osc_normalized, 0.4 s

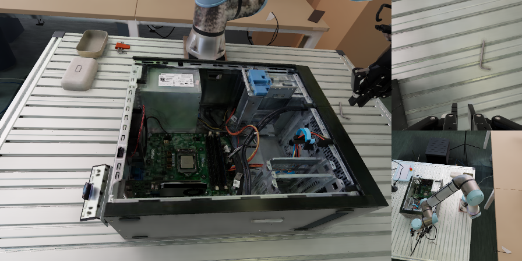R -364 365 122, 0 0 -100, -97 23 0, 18. Camera 129 734 483, -12 -59 -80, -99 6 10

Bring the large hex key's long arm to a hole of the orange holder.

[-0.175, -0.126, -0.219, -0.010, 0.003, -0.094, 0.59]
